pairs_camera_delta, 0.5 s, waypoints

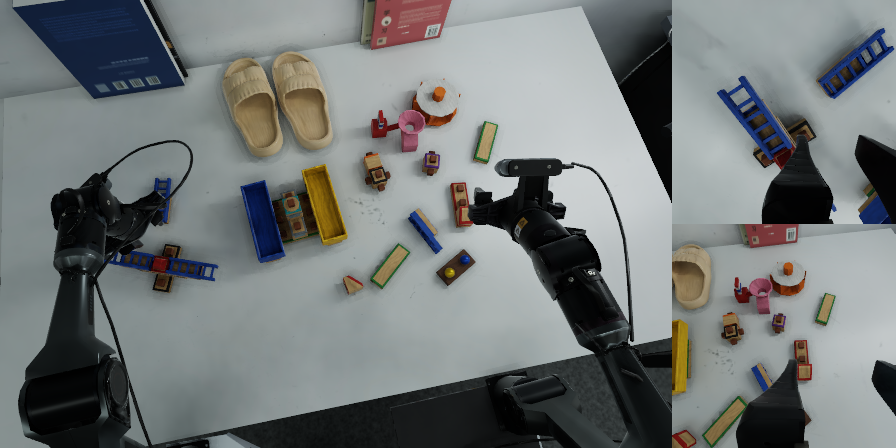R 272 -50 763, -1 -43 90, 100 -2 1, 67. L -353 12 862, -1 16 99, 67 -73 12, 46. Camera 930, 0 -29 -96

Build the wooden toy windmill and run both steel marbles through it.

R: position x=+0 y=+0 z=+0 rotation rx=+0.0 ry=+0.1 rz=-0.1 grip=+1 | L: position x=-10 y=-40 z=+34 rotation rx=+5.3 ry=+3.8 rz=+36.4 grip=+6
